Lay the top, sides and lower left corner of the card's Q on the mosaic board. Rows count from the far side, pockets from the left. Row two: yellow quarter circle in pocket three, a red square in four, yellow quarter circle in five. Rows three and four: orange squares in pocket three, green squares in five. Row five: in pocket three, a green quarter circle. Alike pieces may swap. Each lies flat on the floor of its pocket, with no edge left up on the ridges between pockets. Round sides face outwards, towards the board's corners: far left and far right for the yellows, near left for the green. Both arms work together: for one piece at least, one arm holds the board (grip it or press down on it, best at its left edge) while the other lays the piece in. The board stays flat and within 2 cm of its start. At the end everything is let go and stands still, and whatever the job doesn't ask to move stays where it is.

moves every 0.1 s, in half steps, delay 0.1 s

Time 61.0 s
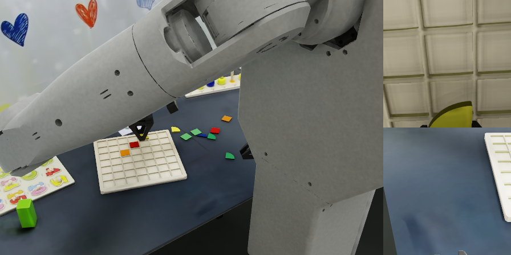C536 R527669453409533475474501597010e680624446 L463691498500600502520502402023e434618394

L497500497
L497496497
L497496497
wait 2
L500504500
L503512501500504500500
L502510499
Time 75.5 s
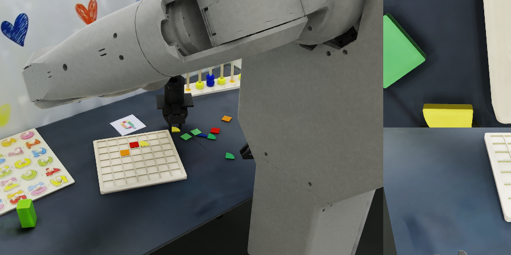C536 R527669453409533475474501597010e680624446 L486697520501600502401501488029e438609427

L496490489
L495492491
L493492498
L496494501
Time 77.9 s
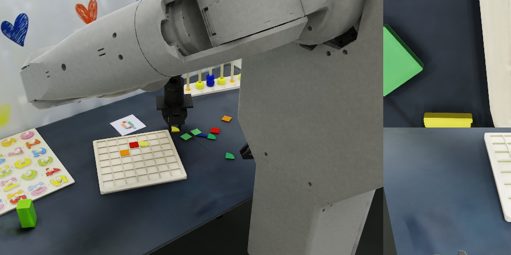C536 R527669453409533475474501597010e680624446 L485697519500600501401500489022e438609426

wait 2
L501502497
hold
L502486499
L502472499
L500464500
L498464501
L485462501501484502500
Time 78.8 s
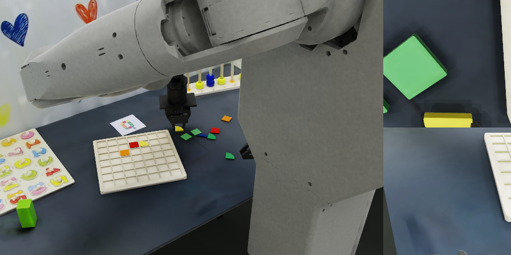C536 R527669453409533475474501597010e680624446 L488695517502600500401502490022e437608426

L480462498501468502500
L468468488500452500500
L454474478500444500500
L443484469501440502500
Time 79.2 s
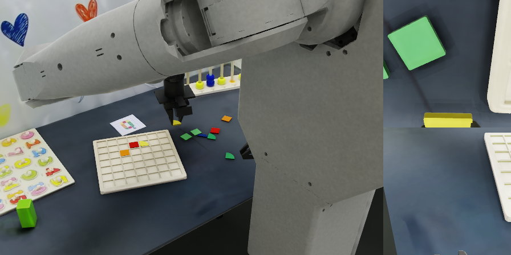C536 R527669453409533475474501597010e680624446 L484688517501600501408502460022e435608422

L442494461499440503500e488524434
L447498457497440499500e492526435
L457504456499440496500
L451502456497440499500
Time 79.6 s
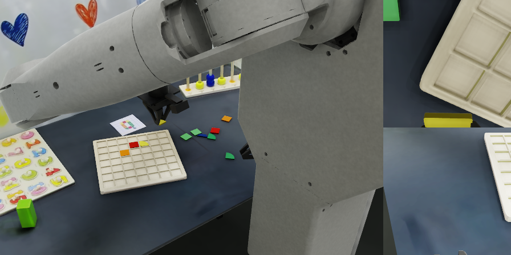C536 R527669453409533475474501597010e680624446 L473688511501600502434502425022e433610412

L448496461498440501500
L447492463500440500500
L449492463500440500500
L450496460497442499500
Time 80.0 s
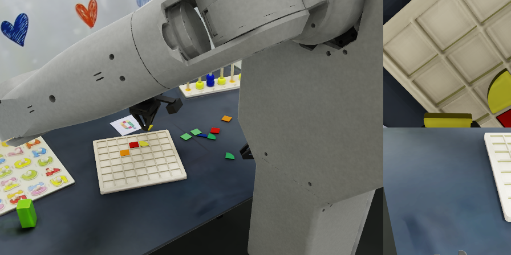C536 R527669453409533475474501597010e680624446 L464687505500600503472502404022e431612403

L453496461497442499500
L457494466497448499500
L462494469500454500500
L467498473500460500500e502510463
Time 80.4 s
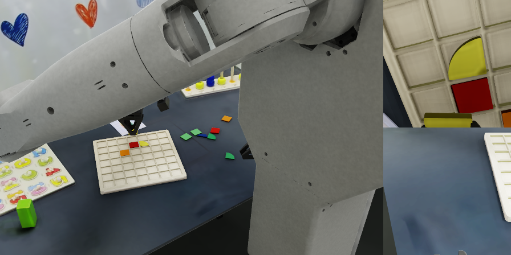C536 R527669453409533475474501597010e680624446 L456687500500600502505502400022e430613396

L473500476499466498500e506512468
L482514479497478499500
L485524482497488499500
L492524488
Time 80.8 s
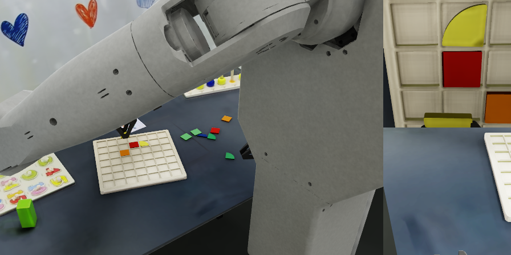C536 R527669453409533475474501597010e680624446 L451689496500600501526501403022e431615391

L494518496
L497504499
hold
L500494500
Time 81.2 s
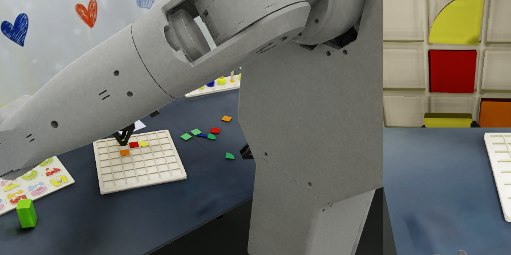C536 R527669453409533475474501597010e680624446 L450692495500600500527501404022e432616390

L501494502
L501494502
L500494500
L498496501
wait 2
L499504498
L501510497500496500500
L501512496
L502516493
L500512494
L499506496
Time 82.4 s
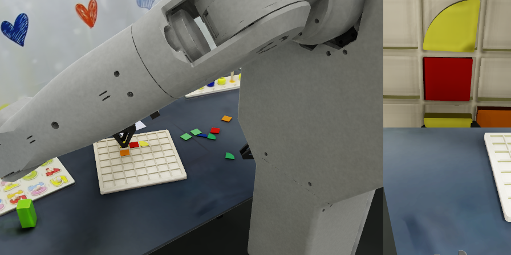C536 R527669453409533475474501597010e680624446 L451693495500600501528500404022e432616390

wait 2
L496500501
L495498504
L494496506
L494494506
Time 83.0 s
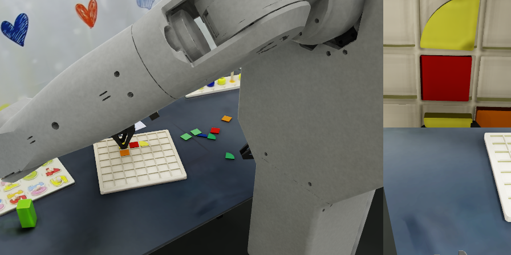C536 R527669453409533475474501597010e680624446 L450694494500600500529500404022e433616390

L496494506
L499496504
L499496504
L499496504
L499498504
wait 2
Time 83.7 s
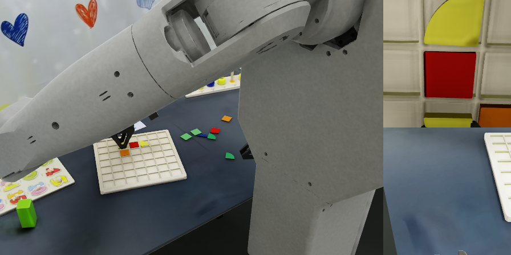C536 R527669453409533475474501597010e680624446 L450694495500600500529500404022e433616390

hold
hold
L504502499
L508504497
L509506495
L509508495
L507506496
L503502497
L503502497
L503502497
L503502497
L503502497
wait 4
L500500500500500500514
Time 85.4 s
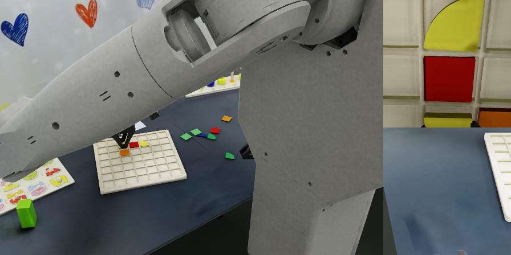C536 R527669453409533475474501597010e680624446 L450694495500600500529500404022e433616390

L500500500500500500514
L500500500500500500510
hold
hold
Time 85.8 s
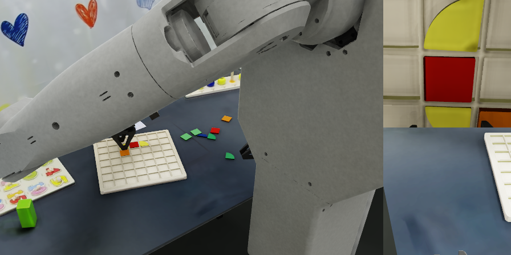C536 R527669453409533475474501597010e680624446 L450694495500600500529500404034e433616390

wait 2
L500492500
L500484500
L501462502
L496444501
L492456501
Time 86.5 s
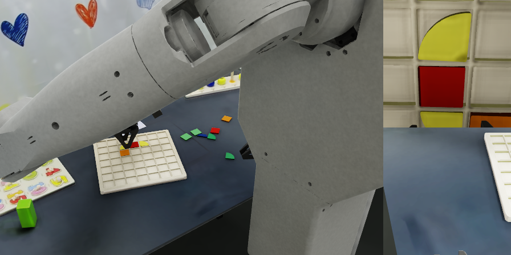C536 R527669453409533475474501597010e680624446 L453691494501600500528500404034e432616390

L487476506
L492494501
hold
hold
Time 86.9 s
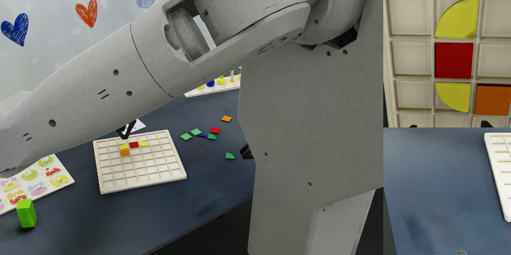C536 R527669453409533475474501597010e680624446 L451686495500600502528501404034e431614390

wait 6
L510500503500506500500
L519502506500514500500
L541500515500530500500
L555496525502540499500
L575492540504552499500
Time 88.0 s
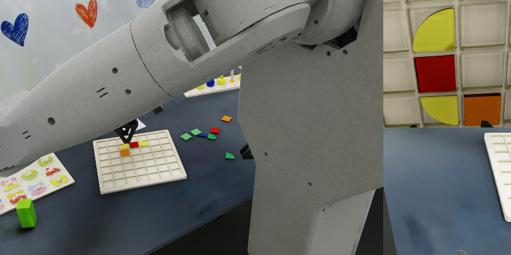C536 R527669453409533475474501597010e680624446 L454688494500600500516499401034e431614391

L587490544504558499500
L591490543503560501500
L589490543503560501500
L586488542502560499500
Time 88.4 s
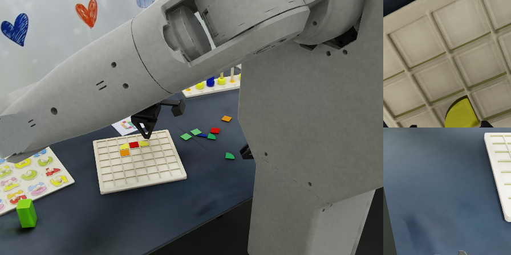C536 R527669453409533475474501597010e680624446 L472688501500600500472500404034e433615401

L582488542502556499500
L572490538502550499500
L567492534502546499500
L556498527503540501500
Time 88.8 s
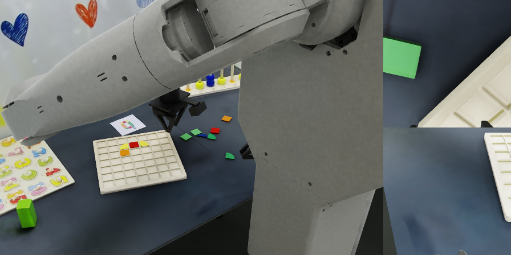C536 R527669453409533475474501597010e680624446 L485687506501600500443501418034e436615410

L545504525503534501500
L530518519502520499500
L520528514502510499500
L507526508
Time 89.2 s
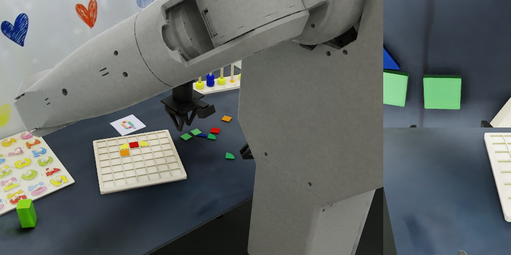C536 R527669453409533475474501597010e680624446 L492690510501600501428501431034e438616416

L505520502
L507510502
L507504502
L508500504
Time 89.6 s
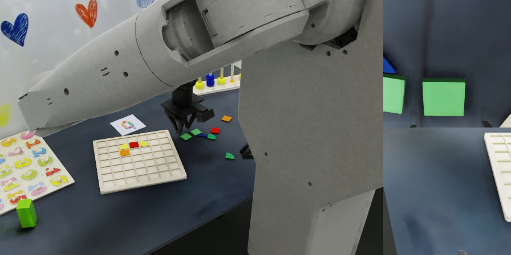C536 R527669453409533475474501597010e680624446 L492692510500600500428500431034e439616417

L508500504
L505500502
hold
hold
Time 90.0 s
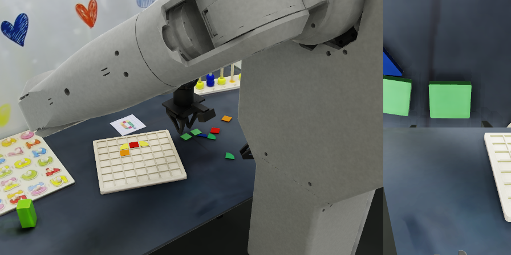C536 R527669453409533475474501597010e680624446 L492692510500600501427501431034e439616417

hold
L501508497
L504514494
L504514494
L503514497
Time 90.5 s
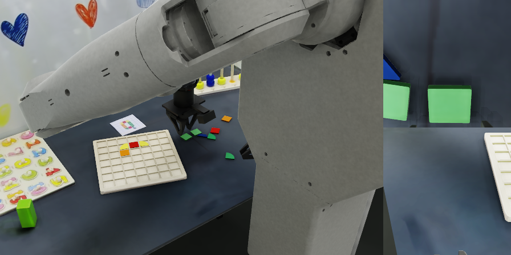C536 R527669453409533475474501597010e680624446 L493694509500600501427501432034e440617417

L502514499
L503514501
L504516499
L504516499
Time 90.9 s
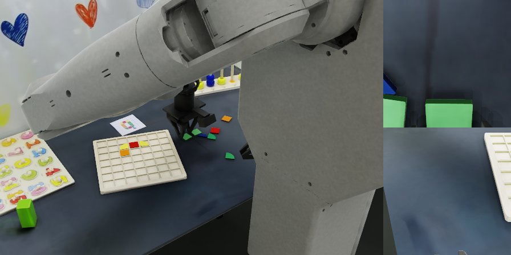C536 R527669453409533475474501597010e680624446 L493697509500600501427501431034e441618417

L502512499
L502506499
L502506499e507510496
L500504500500500500485
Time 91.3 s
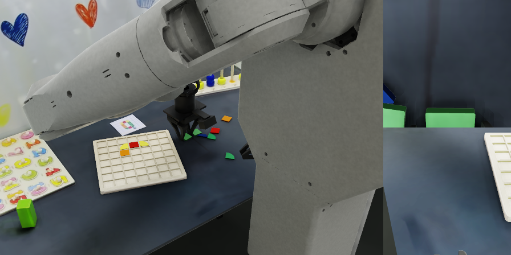C536 R527669453409533475474501597010e680624446 L493697509500600501427501432035e441618417

L501506497500500500485
L503504501502500499491
L505504502
L505504502
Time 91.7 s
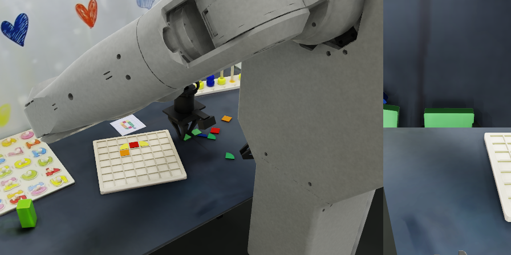C536 R527669453409533475474501597010e680624446 L492697509499600500427499432024e441619416

L505504502
L505504502
L505504502
L505504502
L505504502
L505504502
L505504502
L505504502
L505504502
L505504502
L505504502
L505504502
L505504502
L505504502
L505484502
L505464502
L482446491500514500500
L461438480500528500500
L425452473501530504500
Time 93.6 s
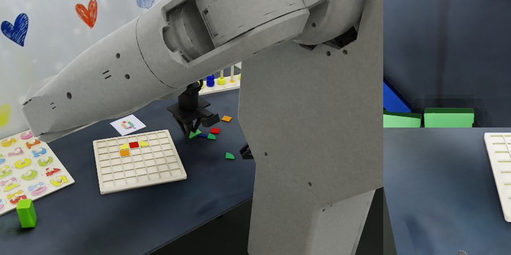C536 R527669453409533475474501597010e680624446 L495692507503600500420503440024e439616414

L410472465501528504500
L429488472499518504500
L436492467497518503500
L438488468501526502500
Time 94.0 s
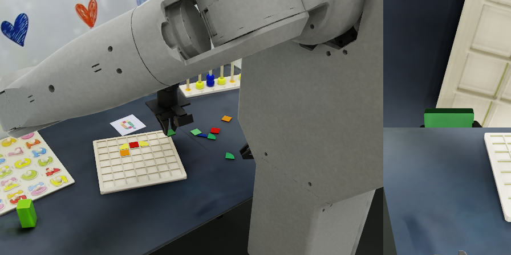C536 R527669453409533475474501597010e680624446 L481689501501600500412501453024e431610407

L447486474501522502500e476478462
L437488475499516504500
L444492479501516504500
L453492480501516504500
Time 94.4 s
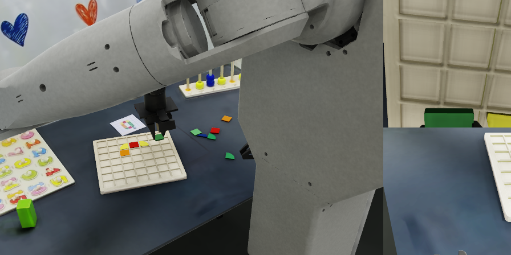C536 R527669453409533475474501597010e680624446 L473688497502600501405502468024e427607401

L457494481499512504500
L471492489501508502500
L480498496e487478498
L484504497e491482503
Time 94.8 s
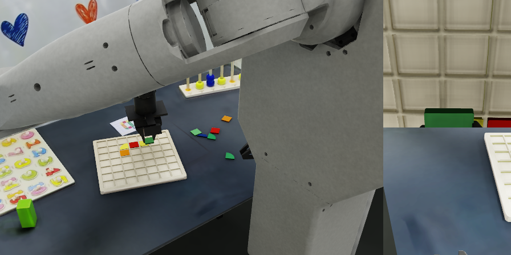C536 R527669453409533475474501597010e680624446 L469689493502600500403502474024e426605398

L480502503
L481496507
L485504501
L489508499
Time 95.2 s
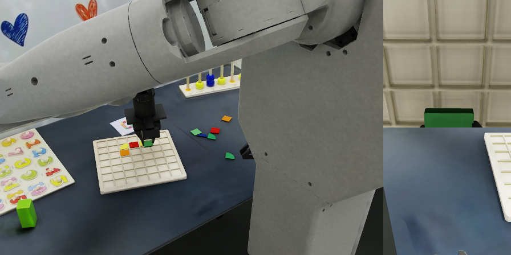C536 R527669453409533475474501597010e680624446 L468691493502600500403502475024e425603398

L490508501
L492504503
L494498502
L494496502
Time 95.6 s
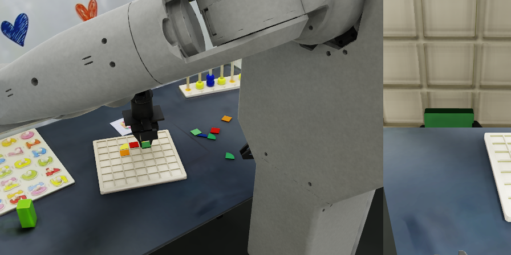C536 R527669453409533475474501597010e680624446 L466692493501600501403501474024e425603398

L494496502
L494496502
L494496502
L496496501
hold
L499504498
L503510497
L503510497
L503512497
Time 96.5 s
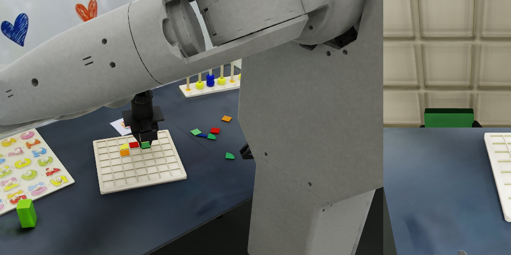C536 R527669453409533475474501597010e680624446 L466692493500600501403501475024e425604398

L503514497
L504510499
L504506499
hold
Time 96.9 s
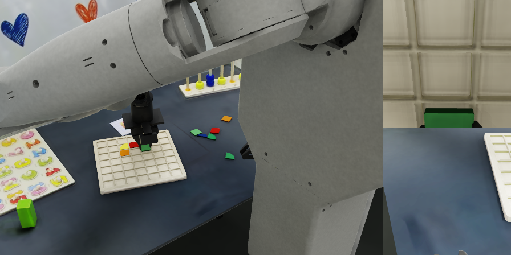C536 R527669453409533475474501597010e680624446 L466694493500600501403500474024e426604398

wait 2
L503500501
hold
L501500502
L499500503
hold
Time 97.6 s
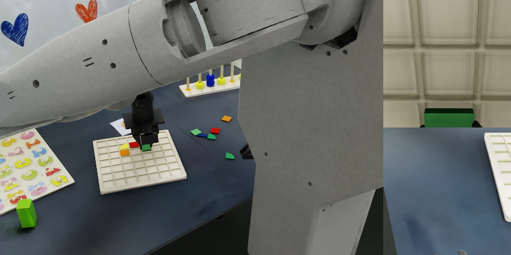C536 R527669453409533475474501597010e680624446 L466694493500600501403500474024e426605398

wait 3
L501498502500502500513
L501498502500502500513
L500498500500500500509
hold
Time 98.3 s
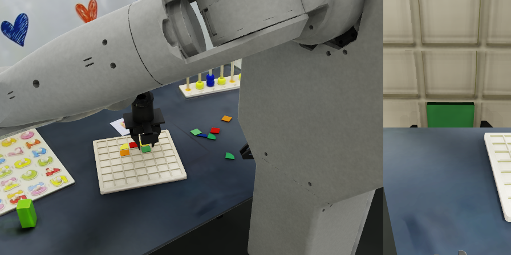C536 R527669453409533475474501597010e680624446 L466694493500600501403501474035e426605398

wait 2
L499492498
L499484498
L500462500
L499442503
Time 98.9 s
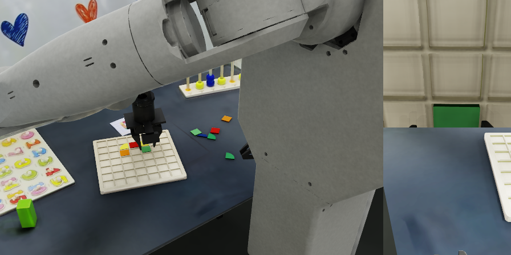C536 R527669453409533475474501597010e680624446 L468693492501600500403501475035e425604398

L492456503
L489478506
L494496500
L497500497
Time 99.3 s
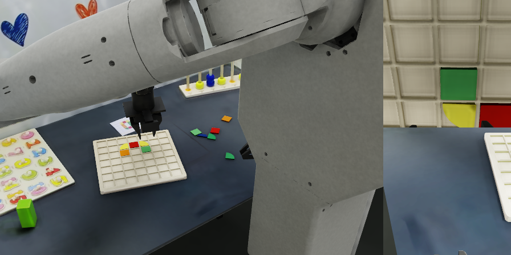C536 R527669453409533475474501597010e680624446 L467686494501600502403502474035e424601398

L499502496
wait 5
L511500507500498500500
L522500516500494500500
L554500534500488500500
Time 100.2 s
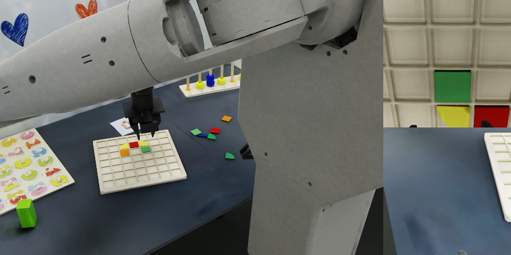C536 R527669453409533475474501597010e680624446 L467686494500600501404500473035e424602399

L581500550499482498500
L607500565501480496500
L615498570503478497500
L605500565501478497500e561556572
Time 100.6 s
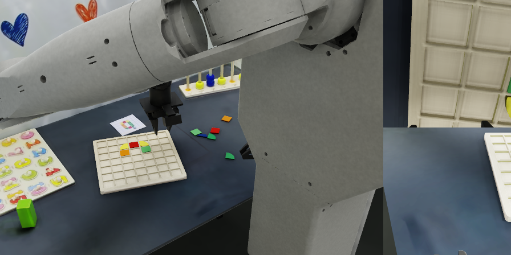C536 R527669453409533475474501597010e680624446 L480686502500600500408500460035e429606409

L599500559501480497500e562554563
L583510545499484496500
L574516536499486498500
L549524525499490498500
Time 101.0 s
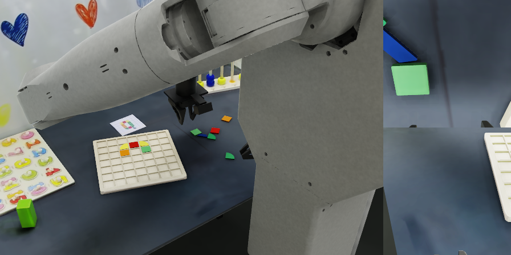C536 R527669453409533475474501597010e680624446 L497687514500600501416501446035e440615421

L529534516
L513530506
L503524501
L504512501
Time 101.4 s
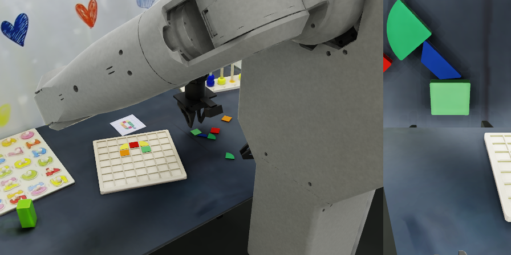C536 R527669453409533475474501597010e680624446 L500692515500600500417500445035e444618424

L503504503
L503500503
hold
L503500501
L503500501
L504508501
L506514498
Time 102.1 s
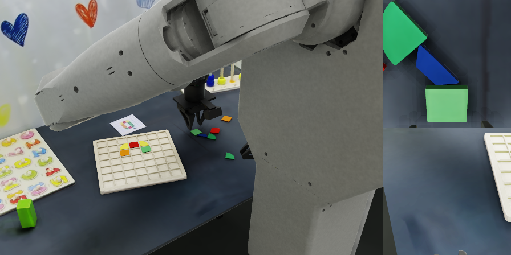C536 R527669453409533475474501597010e680624446 L500693515500600501417501444035e444618424

L505514496
L502514495
L501514497
L502514499
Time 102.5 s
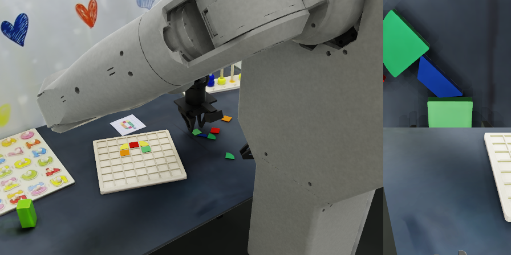C536 R527669453409533475474501597010e680624446 L500695515500600501417501445035e445619424

L504516499
L504516499
L501512497e510514492
L501506497e508512493
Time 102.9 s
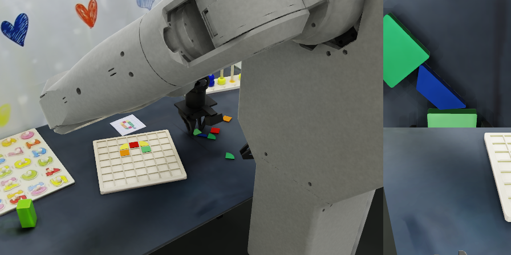C536 R527669453409533475474501597010e680624446 L501697515500600501416501445035e446620424

L502508495
L501504497500500500486
L501504497500500500486
L501504497500500500491
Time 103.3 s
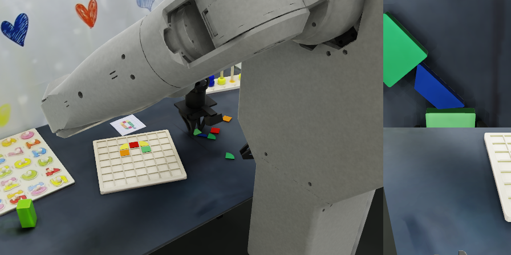C536 R527669453409533475474501597010e680624446 L500697515500600501417500445027e447621423

L504504499
L504504499
L504504499
L504504499
L504504499
L504504499
L504504499
L504504499
L504504499
L504504499
L504504499
L504504499
L504504499
L504504499
L504504499
L504504499
L500498500
L498492501
L498476501
L498458501
L473448478500510500500
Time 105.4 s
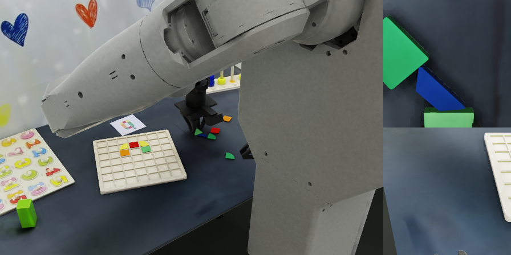C536 R527669453409533475474501597010e680624446 L503696514501600500416501446024e445620422

L442442461503518501500
L415460449501516502500
L412480446499512504500
L425492448499512504500
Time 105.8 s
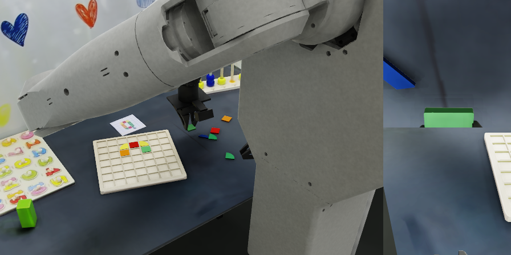C536 R527669453409533475474501597010e680624446 L494688507501600501411501455024e438615416

L437490448501516502500
L436490448500516500500
L432488451501514502500
L428490451499512504500
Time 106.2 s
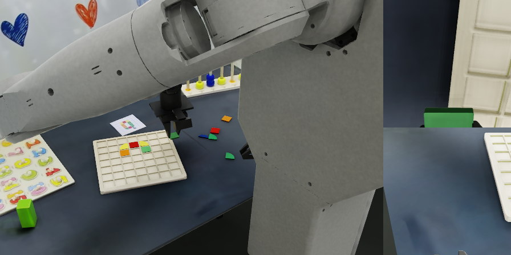C536 R527669453409533475474501597010e680624446 L483688498502600500406502465024e431611405

L438492456499510503500
L449492463501508502500
L457492473501508502500
L467492478501506502500
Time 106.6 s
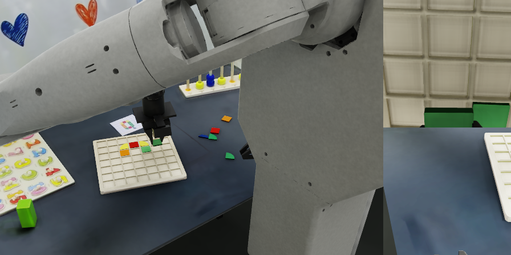C536 R527669453409533475474501597010e680624446 L473688490501600500404501472024e426606396

L476500485e485476488
L482506491e488480496
L482506498501502502500
L482502502
